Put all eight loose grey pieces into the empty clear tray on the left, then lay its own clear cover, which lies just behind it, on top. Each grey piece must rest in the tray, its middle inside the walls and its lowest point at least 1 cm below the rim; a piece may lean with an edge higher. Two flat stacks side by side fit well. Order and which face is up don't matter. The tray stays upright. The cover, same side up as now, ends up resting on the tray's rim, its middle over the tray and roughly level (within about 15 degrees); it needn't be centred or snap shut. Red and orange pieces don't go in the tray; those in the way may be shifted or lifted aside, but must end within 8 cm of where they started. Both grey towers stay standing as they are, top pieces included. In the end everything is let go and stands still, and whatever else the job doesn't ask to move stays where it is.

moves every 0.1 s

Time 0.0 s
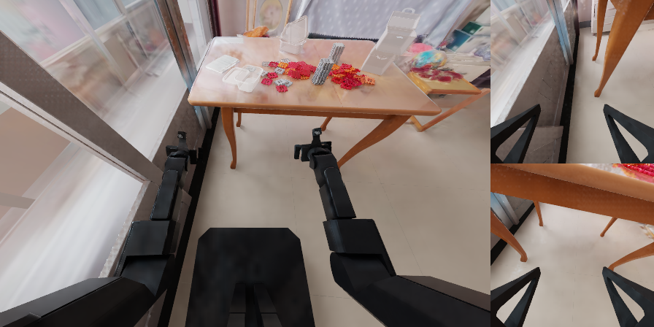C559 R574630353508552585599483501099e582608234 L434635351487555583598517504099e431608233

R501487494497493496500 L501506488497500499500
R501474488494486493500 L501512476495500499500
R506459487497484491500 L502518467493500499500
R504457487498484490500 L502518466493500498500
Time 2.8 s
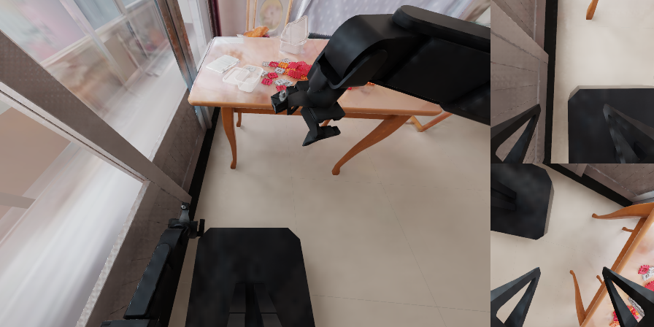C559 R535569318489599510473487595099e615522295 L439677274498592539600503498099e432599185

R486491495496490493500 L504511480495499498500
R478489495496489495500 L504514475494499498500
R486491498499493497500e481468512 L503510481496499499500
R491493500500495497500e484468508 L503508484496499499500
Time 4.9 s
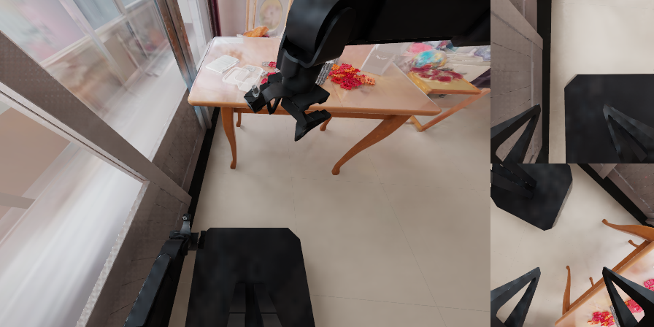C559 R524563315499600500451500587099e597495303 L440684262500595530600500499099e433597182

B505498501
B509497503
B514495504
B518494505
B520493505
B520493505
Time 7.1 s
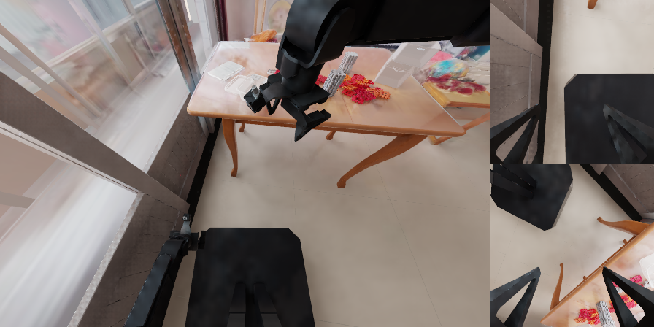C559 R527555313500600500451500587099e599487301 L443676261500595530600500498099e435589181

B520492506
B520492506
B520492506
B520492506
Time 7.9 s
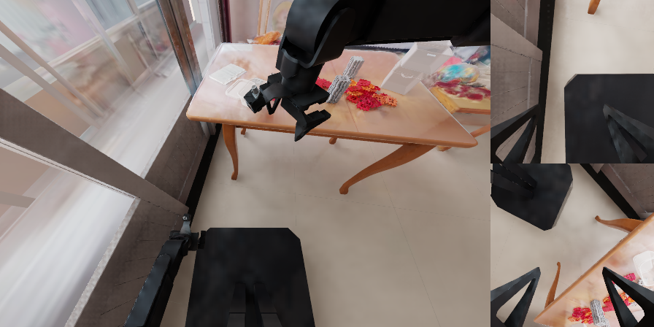C560 R522562311500600500450500587099e595494300 L439683258500595530600500499099e432596177

B520492505
B519492506
B519492506
B519493506
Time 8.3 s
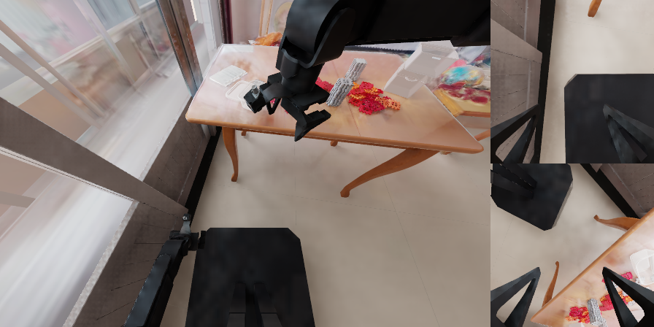C560 R522562312500600500451500587099e595494300 L438683259500595530600500499099e431596179

B520493506
B520493506
B520492506
B520492506
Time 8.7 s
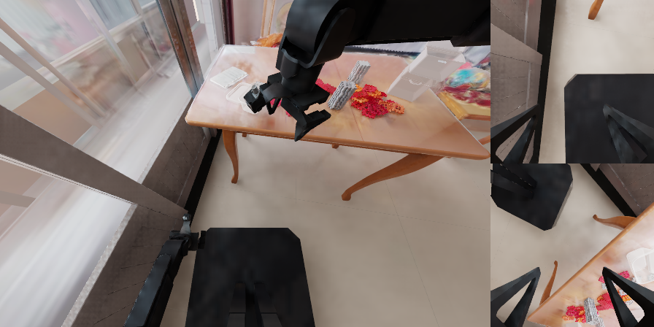C560 R525563315500600500449500586099e598495305 L442683260500595530600500500099e436596180

B520492505
B520492505
B520493505
B520493506
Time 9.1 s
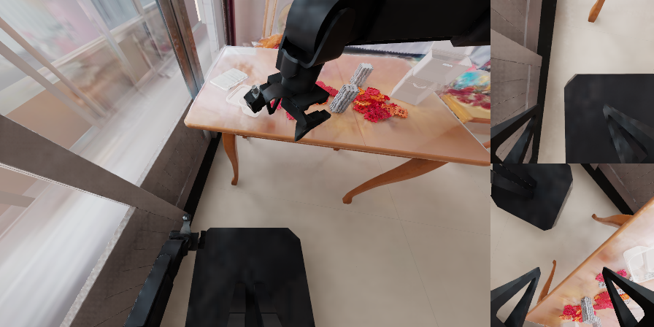C560 R524561316500600500451500587099e597492305 L441681263500595530600500499099e433594183

B519493506
B519492506
B519492506
B520492506
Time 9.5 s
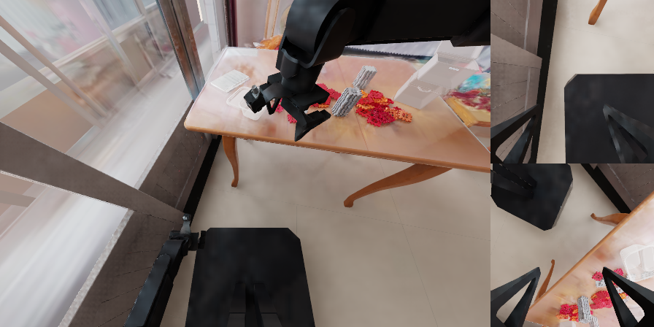C560 R524562312500600500450500586099e597494302 L441682258500595530600500500099e435595178

B520492506
B520493505
B520493505
B520493505
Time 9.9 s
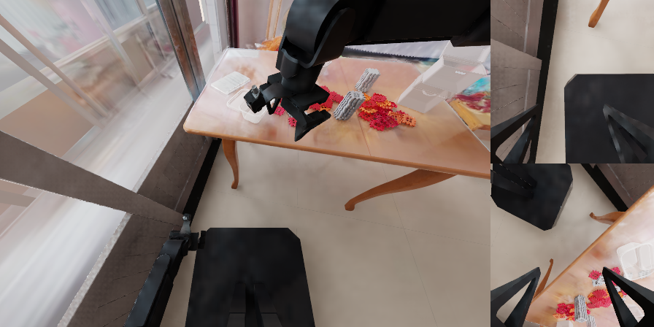C560 R520560311500600500451500587099e592492300 L436681259500595530600500498099e428594178

B520492506
B519492506
B519492506
B519492506
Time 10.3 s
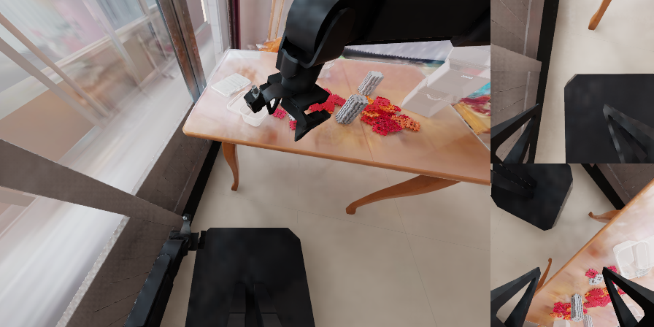C560 R524561312500600500451500587099e596493300 L440682259500595530600500498099e432595179

B520492506
B520492506
B520493505
B520493505
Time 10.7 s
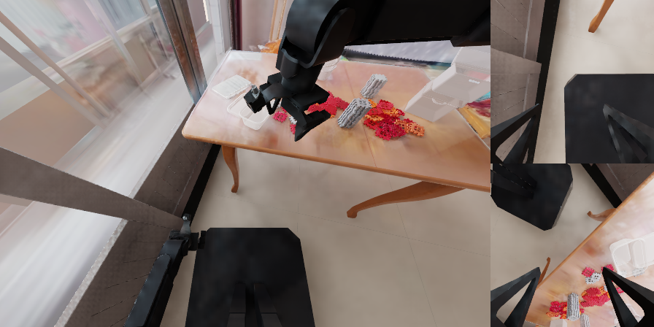C560 R525561315500600500450500587099e598493304 L442682261500595530600500499099e435595181

B520493506
B519492506
B519492506
B519492506
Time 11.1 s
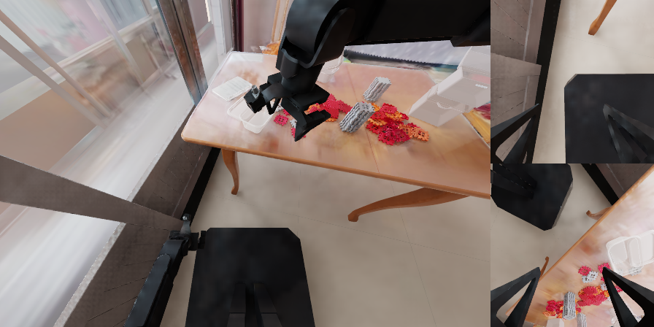C559 R522562311500600500450500587099e595494300 L439683258500595530600500499099e432596177

B520492506
B520492506
B520492505
B520492505
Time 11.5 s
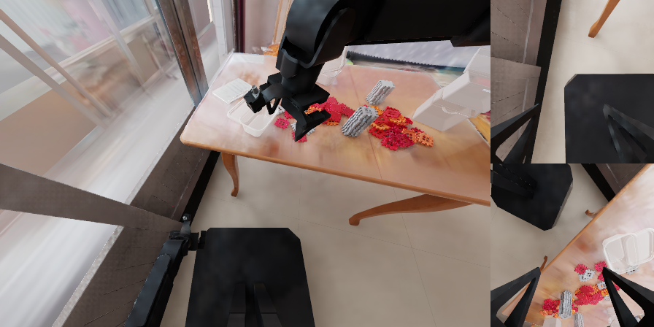C560 R523562313500600500450500587099e596494302 L440683260500595530600500499099e433596179

B520493505
B519493506
B519493506
B519492506
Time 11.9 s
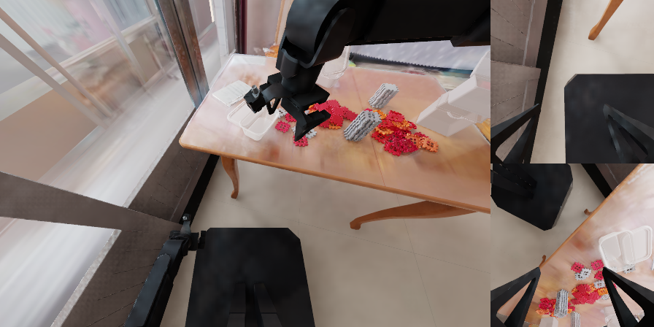C560 R523560310500600500451500587099e595492299 L439681257500595530600500499099e432594177

B520492506
B520492506
B520492505
B520492506
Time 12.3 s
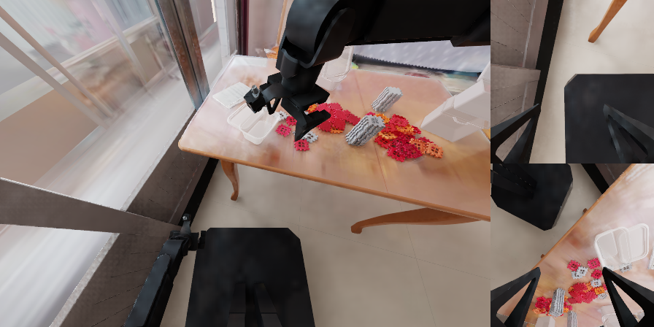C560 R525560312500600500450500587099e598492301 L442681258500595530600500500099e435594178

B520492506
B519492506
B519493505
B519493505
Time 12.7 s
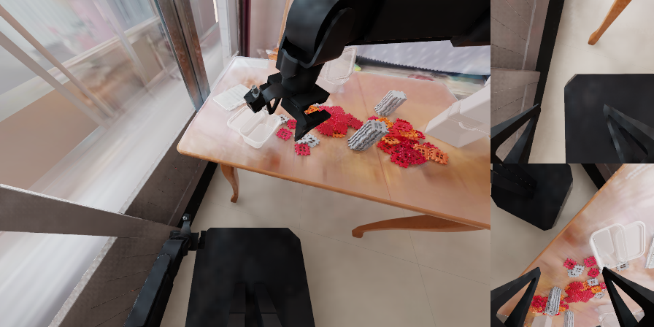C560 R524561311500600500450500587099e596493300 L440682258500595530600500499099e433595178

B519493505
B520492506
B520492506
B520492506
